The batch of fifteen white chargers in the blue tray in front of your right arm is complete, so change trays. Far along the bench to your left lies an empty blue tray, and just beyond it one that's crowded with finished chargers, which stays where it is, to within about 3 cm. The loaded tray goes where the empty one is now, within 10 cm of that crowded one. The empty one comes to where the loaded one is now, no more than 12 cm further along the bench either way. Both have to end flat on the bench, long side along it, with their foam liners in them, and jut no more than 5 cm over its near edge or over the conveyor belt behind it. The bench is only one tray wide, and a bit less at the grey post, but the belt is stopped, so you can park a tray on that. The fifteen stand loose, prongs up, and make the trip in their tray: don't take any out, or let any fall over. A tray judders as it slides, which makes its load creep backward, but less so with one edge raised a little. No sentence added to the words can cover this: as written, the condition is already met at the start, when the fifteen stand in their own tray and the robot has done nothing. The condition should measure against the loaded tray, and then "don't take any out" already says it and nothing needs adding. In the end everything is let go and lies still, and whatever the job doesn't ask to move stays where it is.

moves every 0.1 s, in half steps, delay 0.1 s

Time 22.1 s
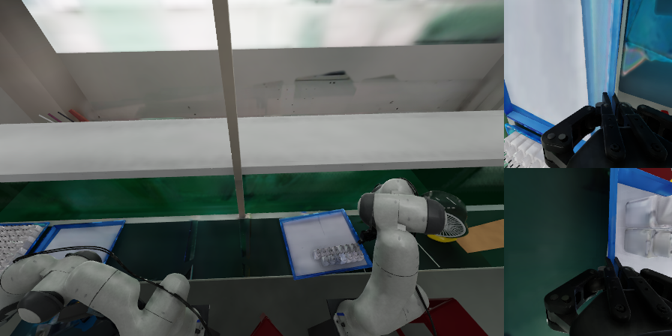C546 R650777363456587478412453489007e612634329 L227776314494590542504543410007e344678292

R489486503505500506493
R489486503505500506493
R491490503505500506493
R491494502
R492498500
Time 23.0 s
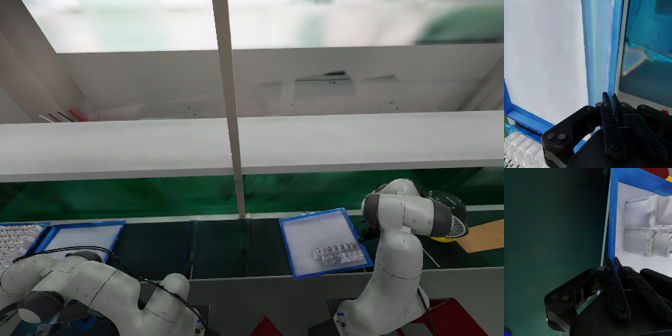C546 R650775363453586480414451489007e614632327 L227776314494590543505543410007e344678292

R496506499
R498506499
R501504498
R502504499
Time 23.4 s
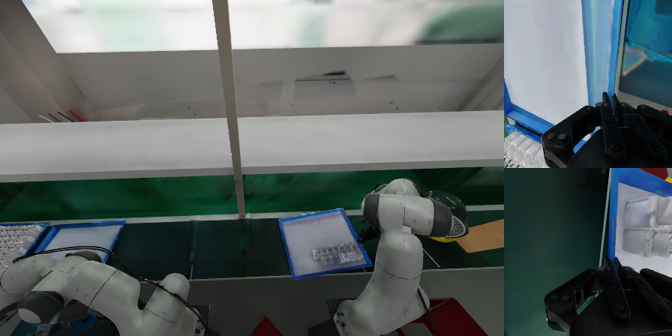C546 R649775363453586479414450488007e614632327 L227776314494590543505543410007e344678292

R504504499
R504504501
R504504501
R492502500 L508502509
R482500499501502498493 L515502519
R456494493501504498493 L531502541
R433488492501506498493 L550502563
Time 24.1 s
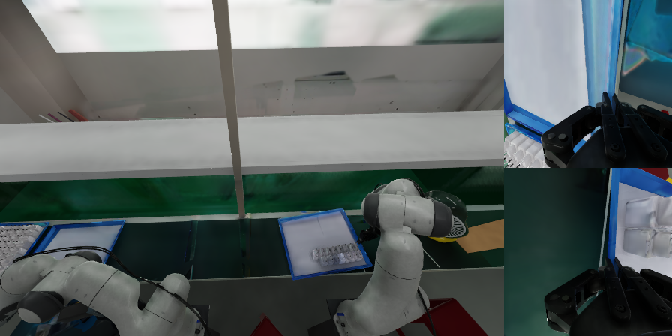C546 R648776362454586480414451488007e613631325 L227776314494590543505543410007e345677293

R417486491498508499493 L567502583498502501493
R411484492498510499493 L581498591
R417482491498510499493 L585494586
R422484489500510500493 L591492580
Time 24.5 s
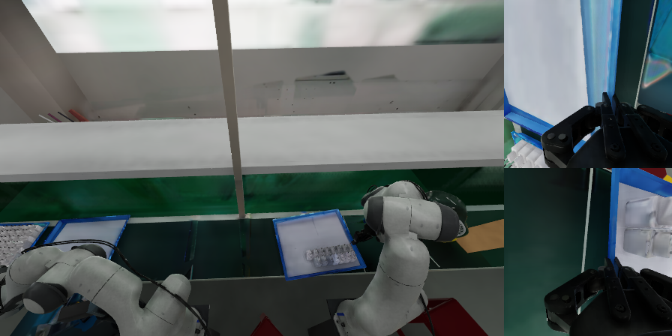C546 R639775361454586480414451489007e612628321 L231778325494590542504542410007e347675298

R426486490500510500493 L594490575
R428488489500508500493 L594490570500502500493
R426490488498508499493 L596490569
R426490490498508499493 L596492569498504499493
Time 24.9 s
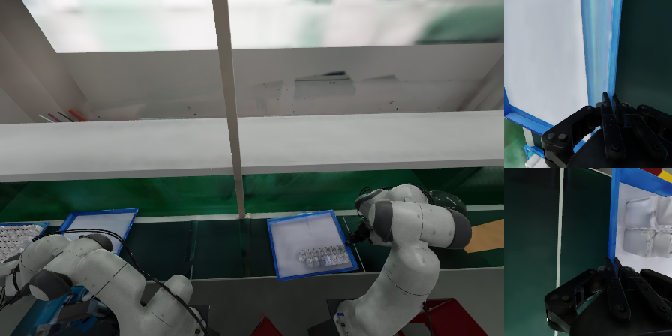C546 R629775359453586481413451490007e612625314 L239777338494590542504543410007e352668304

R426492488498510499493 L595492566
R426492488498510499493 L595492566
R426492488498510499493 L595494566
R426492488500510500493 L595494565498504501493
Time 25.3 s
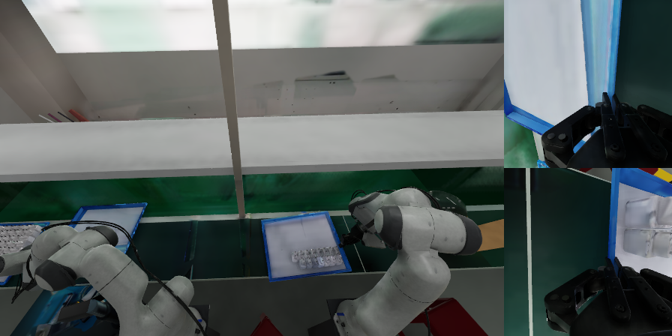C546 R618775356453586481413451491007e613622308 L250777351495590543503543410007e357663310

R426492488500512500493 L595494565
R424492487500512500493 L595494565
R424492487499512502493 L595494566
R424492489499512502493 L595492566497504503493
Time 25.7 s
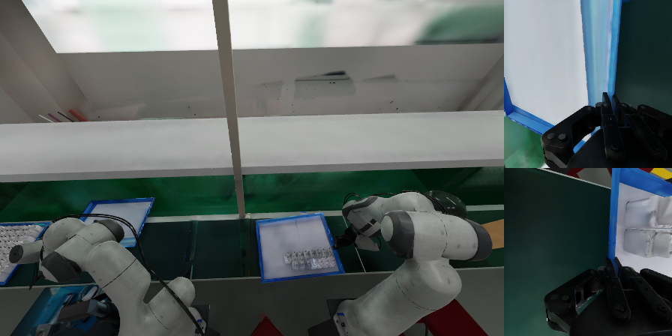C546 R608774354453587482413452493007e613620303 L259777362496590543503543410007e362659314

R424492489499512502493 L597492567497506503493
R426494490500512500493 L595492566498506501493
R426494490498512499493 L595492565498506501493
R426494490498510499493 L593492564
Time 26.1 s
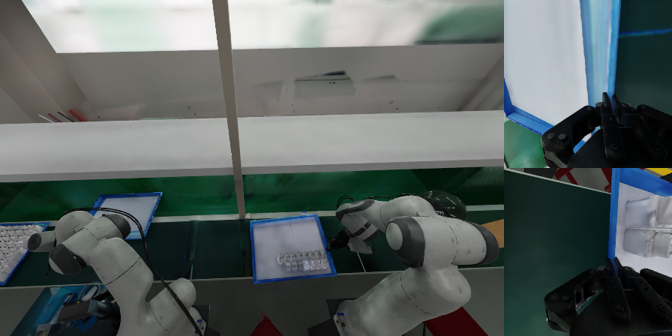C546 R598774351453587484413451494007e614619300 L268777374497590543501543410007e367657318

R426494490498510501493 L592492563497504503493
R425494492498510501493 L592492563497504503493
R425496492498510501493 L592490563497506503493
R426496494498510499493 L590490561497506503493
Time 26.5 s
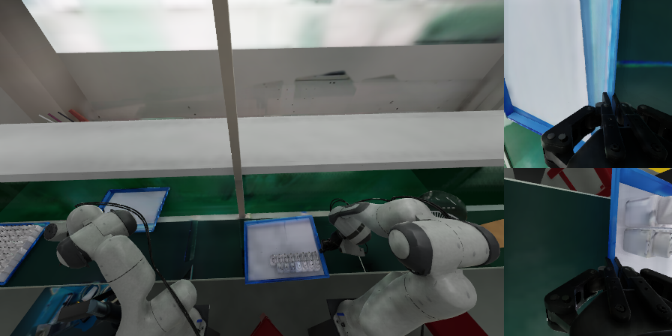C546 R589774349452586484413451495007e613618298 L277777386497590543501543410007e371656322

R426496494498510499493 L590490561497506503493
R426496496498510499493 L590492561497506503493
R425496498498508499493 L589492558497506503493
R423496500498508499493 L589492558495506503493
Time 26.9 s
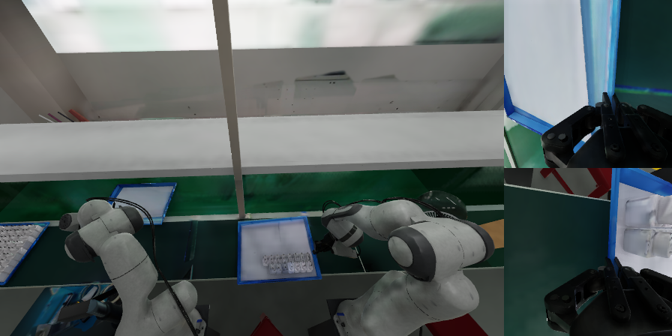C546 R580774348452587485413451496007e611618297 L285777397497590543500543410007e375655325

R425496500498508499493 L585492557494506505493
R428496503498508499493 L579492551494506505493
R444498506498506501493 L563494532494506505493
R448498507498506501493 L554496523494506505493
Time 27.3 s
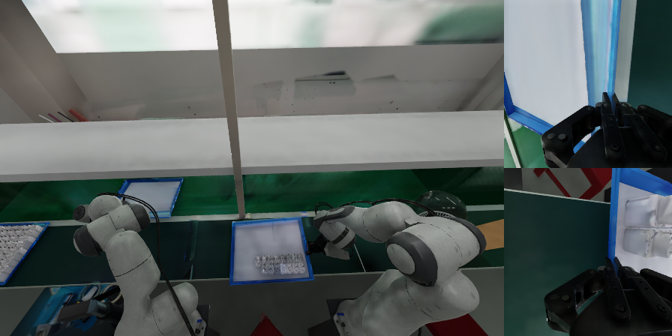C546 R570774346452587485413451497007e608618296 L296777409498590544500544410007e380655329

R451500510498506499493 L547496516494506506493
R452500513498506499493 L544496513494506506493
R452502513496506499493 L542496515494506506493
R457502512496506499493 L540496512494506506493
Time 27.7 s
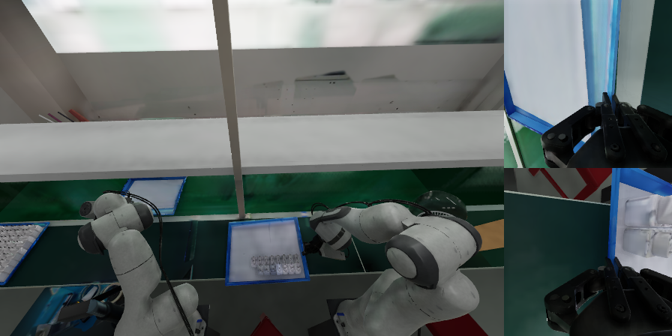C546 R565773346451586486413450497007e607618296 L299777412498590543500543410007e382655330

R467504513497506497493 L532496504494506506493
R469506512497506497493 L529496502494506506493
R471508512497506497493 L527498502494506506493
R469508512497506497493 L527498502494506506493
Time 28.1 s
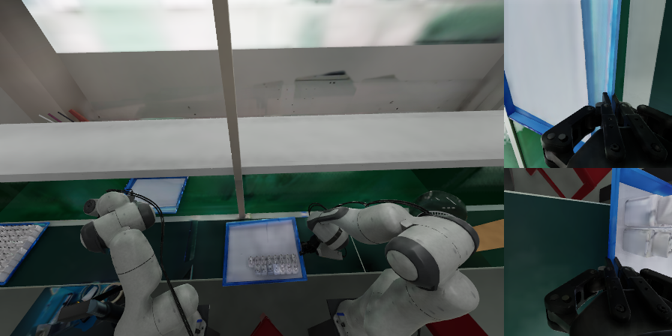C546 R562772346451586486413450497007e606618295 L302776415499590543500543410007e383655331

R467510511497506497493 L527498506496506507493
R469510512497506497493 L526498504496506507493
R476510511497506497493 L521498500496506507493
R479510513497506497493 L518498495494506506493
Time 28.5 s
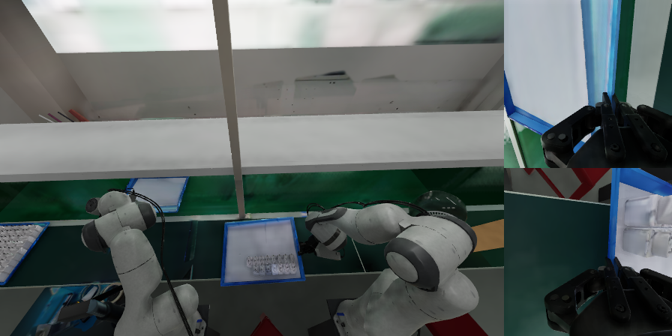C546 R560772346451586486413450496007e605618295 L303776417499590543500543410007e384655331

R484510512497506497493 L515498492494506506493
R484510512497506497493 L515498492494506506493
R484510512497506497493 L515498492494506506493
R486510512497506497493 L515498492496506505493
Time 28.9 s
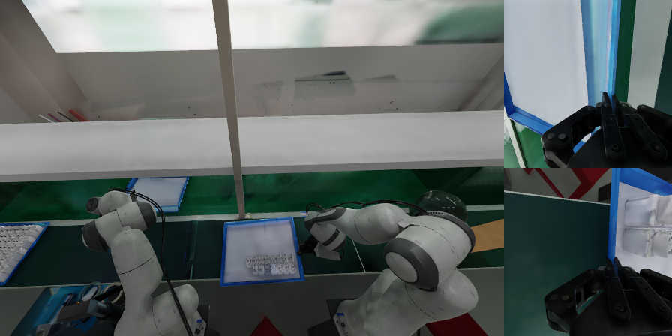C546 R559773346451586486413450497007e604618296 L303776417498590543499543410007e384655331

R490508512 L515498492497506503493
R497506510 L514498490
R501502504 L510498488
R503498503 L507498490
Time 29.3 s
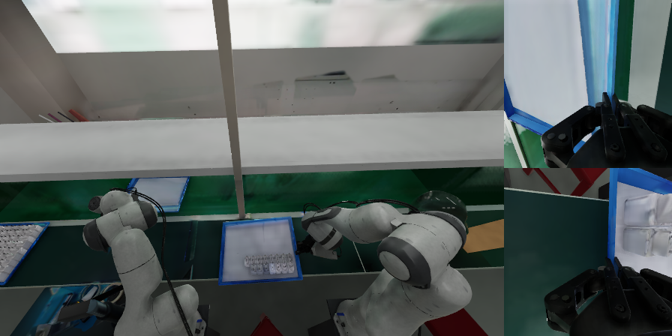C546 R557774348452587486412452499007e602619297 L305776417497591541497541409007e385655331

R504496501 L502498492
R504496501 L499498496
R504496501 L496498499
R504496501 L496500501
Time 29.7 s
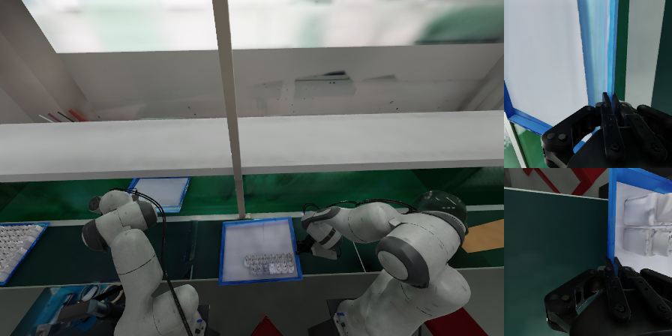C546 R557774348452587486412452499007e601619298 L306776416498591541496541409007e385654331

R504496501 L496500501
R504496501 L496500501
R504496501 L496500501
R504496501 L496500501
R504496501 L496500501
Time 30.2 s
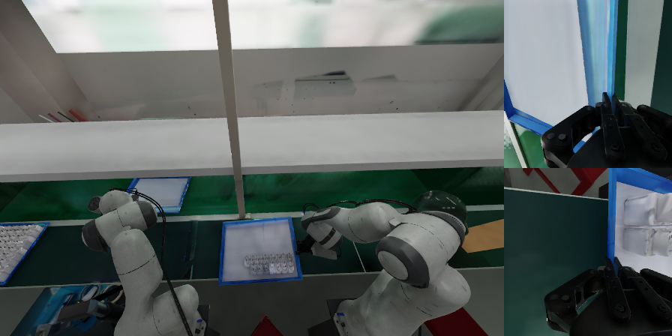C546 R557774348452587486412452499007e601619298 L306776416498591541496541409007e385654331

R504496501
R502496499
R502496499
R501498496
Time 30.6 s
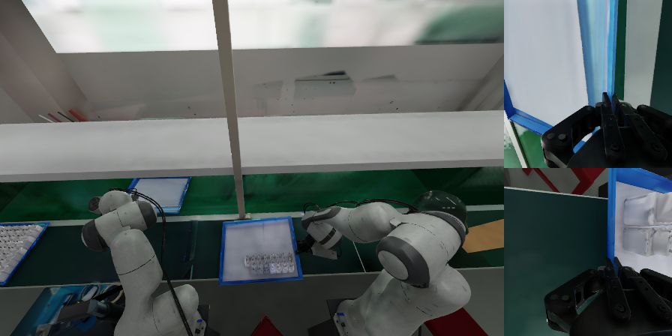C546 R557774348452587486412452500007e602619298 L305776415498591541495541409007e385654331

R501498496
R501498496 L499500504
R500498494 L499500504
R500500494 L499500504
R500500494 L499500504
R500500494 L499500504
R499500496 L499500504
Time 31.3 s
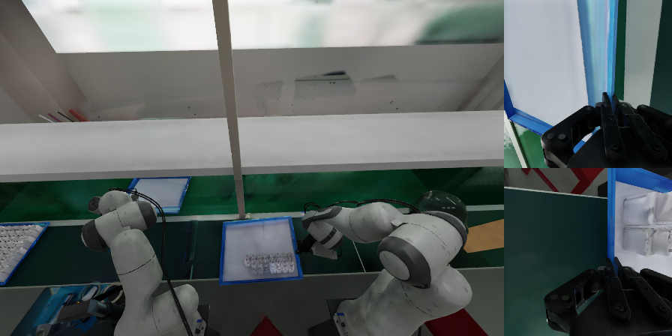C546 R558773348452587486413451500007e602619297 L305776415498591541495541409007e385654331

R499502496 L499500504
R499502496 L499500504
L499500504
R490502499 L512500508
R479504500 L526500510
R458504502 L554498516
R437504502 L579496522498498501493
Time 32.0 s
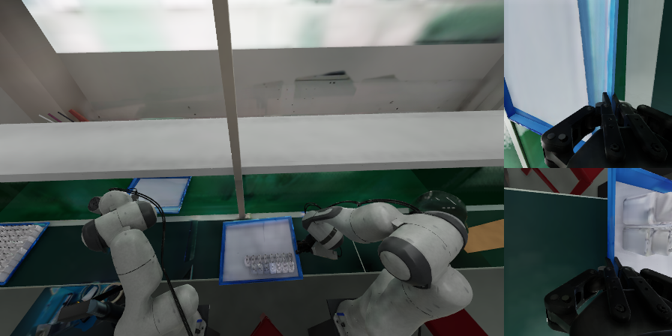C546 R557773348452586486413451500007e602619297 L307776417498591542496542409007e386653331

R420504503 L601494520
R412506507 L614492516
R415510510 L619490509
R419514511 L617488500496498501493
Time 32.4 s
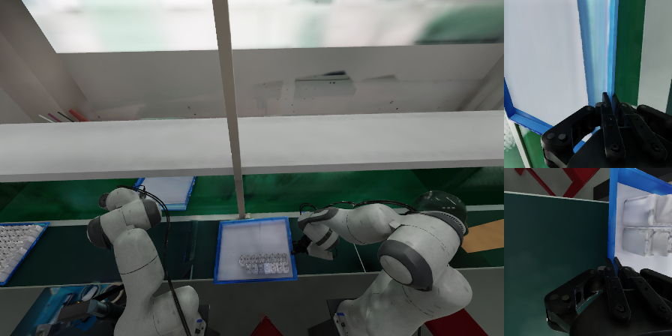C546 R550772347450586486414450500007e600619297 L317776422498591542495542409007e390652332

R421518512 L615486493494498500493
R422518510 L614484491494498500493
R437520508 L584486486493498502493
R435520507 L585486482493500502493
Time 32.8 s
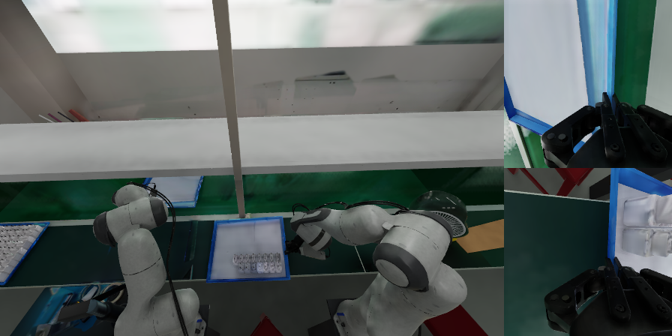C546 R541771347450585486414450500007e597620297 L332775425498591541496541409007e397648332

R433520507 L588488479493500502493
R425518506 L597486477493500504493
R436518506 L577488475493500504493
R432520502 L580486476493500504493
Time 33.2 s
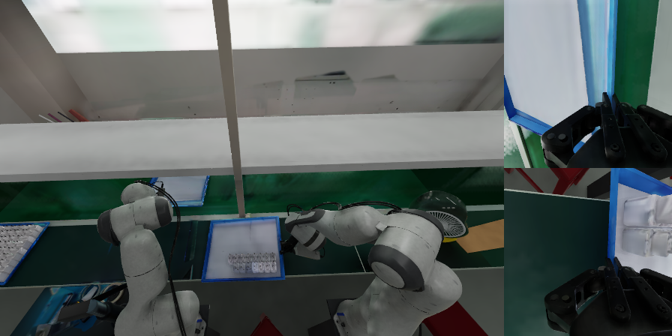C546 R534771347450586486414450500006e593621298 L346774426499592540497540408007e403645331

R429520501 L585486476493500504493
R422522501 L594484474492500506493
R435522501 L573486474494500506493
R430522502 L577488475494500505493
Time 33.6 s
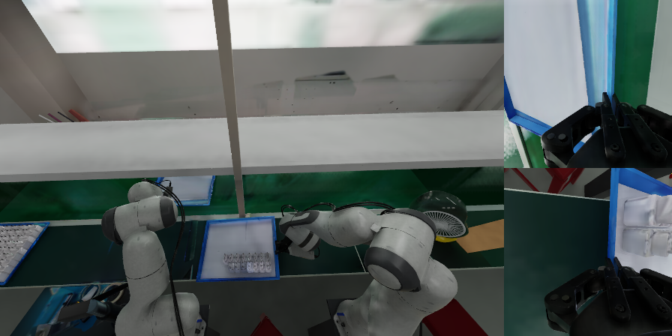C546 R528771347450586486413450500006e591622298 L356773426499592538497538408007e408642330

R429522501 L581488474494502505493
R421522499 L589488475494500505493
R432522498 L568488475494500505493
R428522497 L572490476496500505493
